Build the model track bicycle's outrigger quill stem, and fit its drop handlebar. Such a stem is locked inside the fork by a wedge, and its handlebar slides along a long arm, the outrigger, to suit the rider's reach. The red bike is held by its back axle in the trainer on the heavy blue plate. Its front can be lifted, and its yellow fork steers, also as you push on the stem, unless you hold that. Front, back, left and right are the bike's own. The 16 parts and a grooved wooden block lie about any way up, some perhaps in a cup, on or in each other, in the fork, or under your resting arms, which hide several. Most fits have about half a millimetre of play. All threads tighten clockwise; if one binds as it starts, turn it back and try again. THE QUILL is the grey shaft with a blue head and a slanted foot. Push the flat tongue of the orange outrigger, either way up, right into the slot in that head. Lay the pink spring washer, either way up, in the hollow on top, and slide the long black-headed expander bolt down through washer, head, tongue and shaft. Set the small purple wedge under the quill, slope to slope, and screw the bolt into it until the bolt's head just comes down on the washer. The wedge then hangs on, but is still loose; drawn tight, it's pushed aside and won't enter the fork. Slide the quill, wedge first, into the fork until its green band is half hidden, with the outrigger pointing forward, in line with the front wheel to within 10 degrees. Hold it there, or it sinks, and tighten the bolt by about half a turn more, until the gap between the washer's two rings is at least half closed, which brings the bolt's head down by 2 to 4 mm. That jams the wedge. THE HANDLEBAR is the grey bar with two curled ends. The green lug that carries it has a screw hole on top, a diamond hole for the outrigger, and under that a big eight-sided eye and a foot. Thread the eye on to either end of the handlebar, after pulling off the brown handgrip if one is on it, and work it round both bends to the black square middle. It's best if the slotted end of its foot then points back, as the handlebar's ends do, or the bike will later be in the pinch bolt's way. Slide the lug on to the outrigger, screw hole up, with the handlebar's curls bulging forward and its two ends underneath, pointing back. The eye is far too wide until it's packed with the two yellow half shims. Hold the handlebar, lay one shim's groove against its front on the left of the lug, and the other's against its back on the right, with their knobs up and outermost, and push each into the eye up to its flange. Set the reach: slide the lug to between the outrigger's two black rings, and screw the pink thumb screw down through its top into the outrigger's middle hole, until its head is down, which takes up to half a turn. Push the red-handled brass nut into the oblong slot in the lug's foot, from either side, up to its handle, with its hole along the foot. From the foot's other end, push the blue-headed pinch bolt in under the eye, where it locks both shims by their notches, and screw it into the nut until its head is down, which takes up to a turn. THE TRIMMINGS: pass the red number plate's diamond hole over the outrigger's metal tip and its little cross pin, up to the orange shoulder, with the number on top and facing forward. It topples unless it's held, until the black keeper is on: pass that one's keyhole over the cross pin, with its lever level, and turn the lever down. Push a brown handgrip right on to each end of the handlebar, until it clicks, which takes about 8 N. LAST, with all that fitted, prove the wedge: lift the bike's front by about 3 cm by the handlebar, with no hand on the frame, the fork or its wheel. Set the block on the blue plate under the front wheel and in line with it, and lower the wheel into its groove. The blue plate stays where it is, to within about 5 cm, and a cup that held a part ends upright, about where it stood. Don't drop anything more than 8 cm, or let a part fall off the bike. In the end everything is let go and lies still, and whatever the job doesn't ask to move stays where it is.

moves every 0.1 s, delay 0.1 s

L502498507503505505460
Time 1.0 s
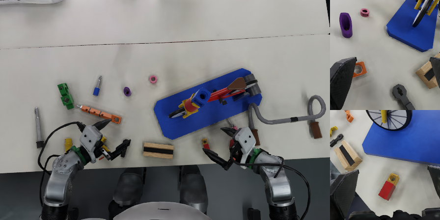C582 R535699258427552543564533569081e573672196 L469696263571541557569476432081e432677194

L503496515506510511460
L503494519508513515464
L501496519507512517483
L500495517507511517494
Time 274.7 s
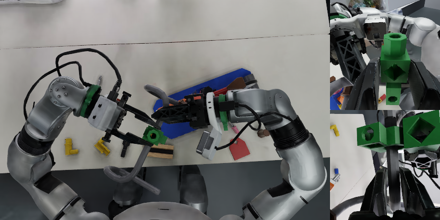C582 R496632265404527490472404505012e566631241 L498624255590513458457506410026e433638242

R499504500497501496490
R500502500
hold
R500501501500500500522
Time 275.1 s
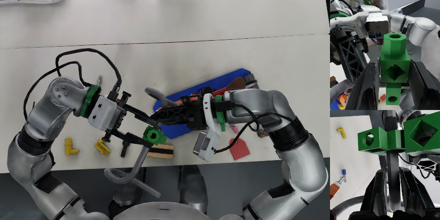C582 R496633265406531490468406508012e566629240 L498624255590513458457506410026e433638242

R500501501500500500522
R500501501500500500516
hold
hold
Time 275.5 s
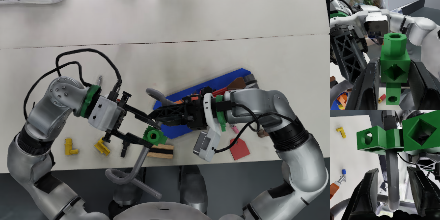C582 R496633265405531490468406509032e566629240 L498624255590513458457506410026e433638242

hold
hold
hold
hold
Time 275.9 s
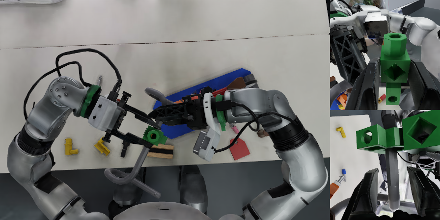C582 R496633265405531490468406509032e566629240 L498624255590513458457506410026e433638242

hold
hold
hold
R506498501
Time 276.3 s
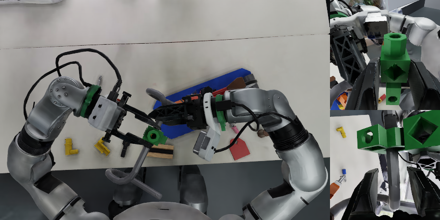C582 R496633265406531490468406509032e566629240 L498624255590513458457506410026e433638242

R512496501
R514494501
R510494501
R508495501
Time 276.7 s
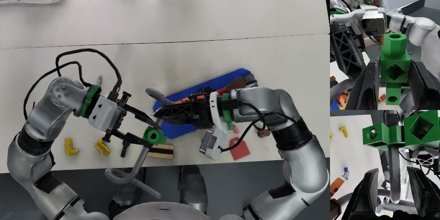C582 R499632265406532490467406508032e567629240 L498624255590513458457506410026e433638242

R508496501
R509495501
R509495501
R510495501
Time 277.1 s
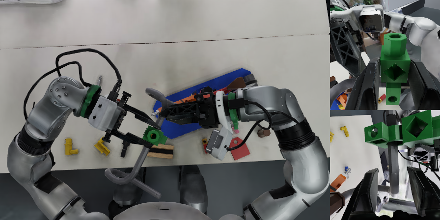C582 R501631266406532490467406508032e567629239 L498624255590513458457506410026e433638242

R509496501
R506497501
R503498501
R501499501
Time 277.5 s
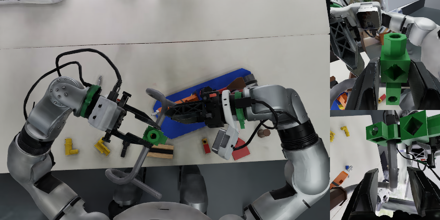C582 R503631266406532490467406508032e567629239 L498624255590513458457506410026e433638242

hold
hold
hold
hold
hold
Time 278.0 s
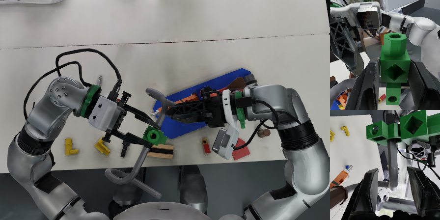C582 R504631266406532490467406508032e568630239 L498624255590513458457506410026e433638242

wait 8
R505498500
R510497500
R518489501503505500500
R523481502506509501500
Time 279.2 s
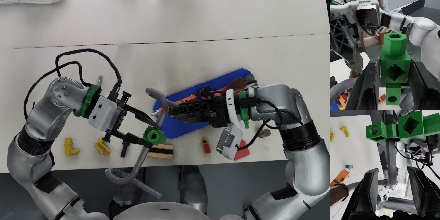C582 R506629266405531491468406509032e569629238 L498624255590513458457506410026e433638241

R526475497509512501500 L493499504
R526473492510512501500 L485498507
R518481492508509501500 L485498508
R515489493500508502500 L492501515499493499490
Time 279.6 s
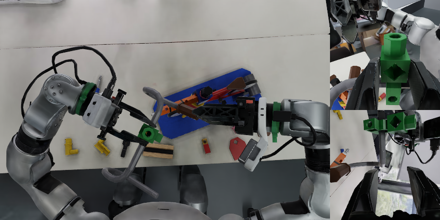C582 R516621266405529509471404503032e574627229 L495624256590512458457506410026e433638241

R517494494494509503500 L498503522497486498490
R519497499488511504500 L498505528496481498490
R516502504484511504500 L497504529496480497490
R516508507482510503500 L494504527497480497490
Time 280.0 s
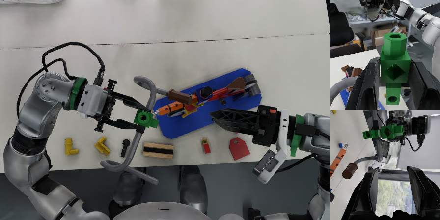C582 R523618264406526520476404513032e577627221 L494626264596510473473503404026e431639239

R517512508481509503500 L492504526497480498490
R516516507480506502500 L487502523498480500490
R515518505479505502500 L483501520499480501490
R515520503479503502500 L477503511500481506490
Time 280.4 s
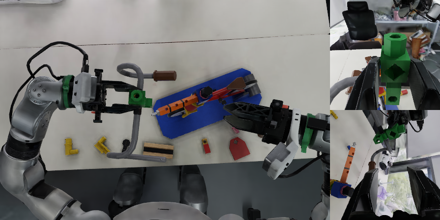C582 R529622267407528524482409537032e578627218 L490628274600508499499499400026e428640235

R515521502479503503500 L474505503500483509490
R510514501486501502500 L480514496500485512490
R505507501493501501500 L487523493498487513490
R501502501 L499531493498489511490
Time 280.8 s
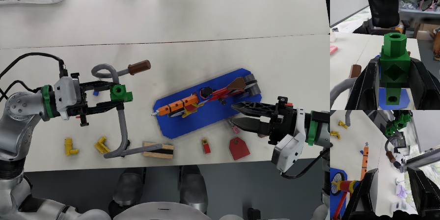C582 R533627267407530521486418556032e579628217 L480632276595521522522499403026e424637226

R500502501 L506534495498490509490
L509532497499491506490
L512527493501493503490
L514522491502495500490
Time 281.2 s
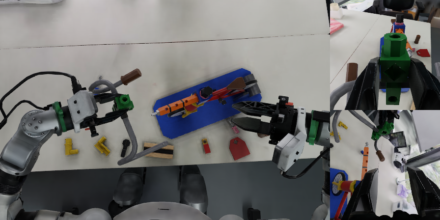C582 R533627267407530521487419557032e579628217 L481646274588534533535498406026e422635219

L515517490502497498490
L513512492503498497490
L509511494502498498490
L509507495
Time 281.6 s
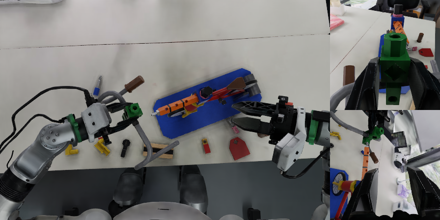C582 R533627267407530520487419557032e579628217 L485653271587532537539499408026e421634216

L509504496503500499490
L508503496
L508502496502500498490
L508503496502500498490
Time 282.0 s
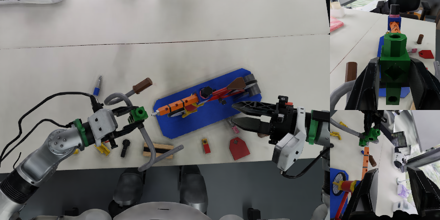C582 R533628267407530520487419557032e579628217 L488654269587530538540501408026e421635216

L508503496
L506502497502501499490
L503502499
L501501500
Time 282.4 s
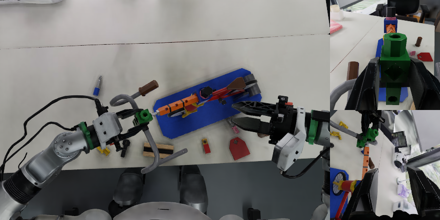C582 R533628267407530520486419557032e579628217 L491654268588527538540501408026e421636216

hold
hold
hold
hold
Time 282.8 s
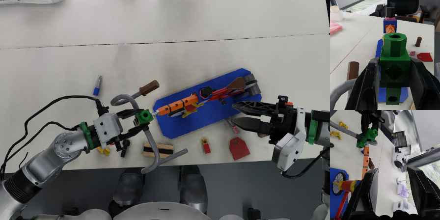C582 R533628267407530520486419557032e579628217 L491654268588527538539501408026e421636216

hold
hold
L501502500499499498490
L501502499499499497490
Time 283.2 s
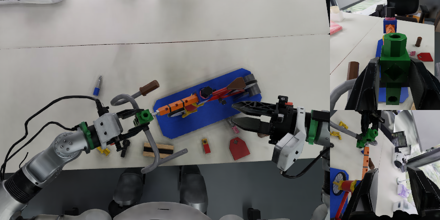C582 R533628267407530520486419557032e579628217 L491654268588527538540501408026e421636216

L501501499499499497490
hold
hold
hold
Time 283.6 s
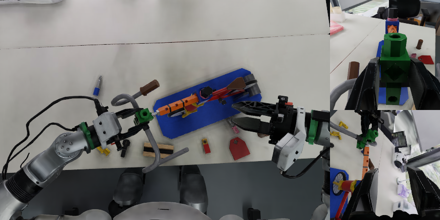C582 R533628267407530520486419557032e579628217 L491655269588525540541499409026e421637216

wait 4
L501501499
L502501498500501500490
L502500498
hold
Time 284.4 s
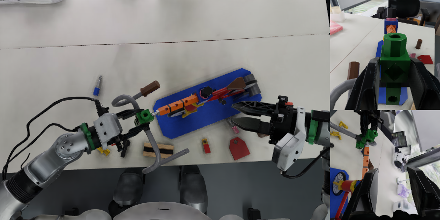C582 R533628267407530520486419557032e579628217 L491655268588525540541499409026e421637216

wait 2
L501500500501501501490
L502500499
L502501500
L503501501
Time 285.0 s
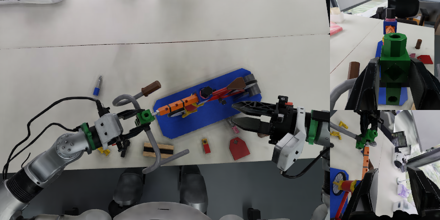C582 R533628267407530520486419557032e579628217 L492655268589525539540500408026e421637217

L503501502
L502502501
L502502501
L502501502
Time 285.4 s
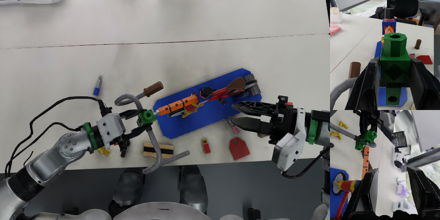C582 R533628267407530520486419557032e579628217 L493655268589525539540500408026e421639218

L503501502
L502502502
L502502501
L503501501
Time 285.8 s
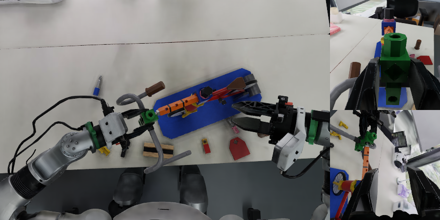C582 R533628267407530520486419557032e579628217 L494655268589525538540500408026e421640219

L503501501
L503501502
L502501502
L502501502
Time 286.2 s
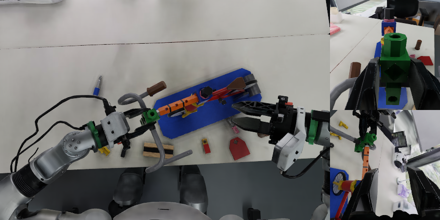C582 R533628267407530520486419557032e579628217 L495656269589525538540500408026e421641220

L502501501
L503501501
L503501502
L503501502
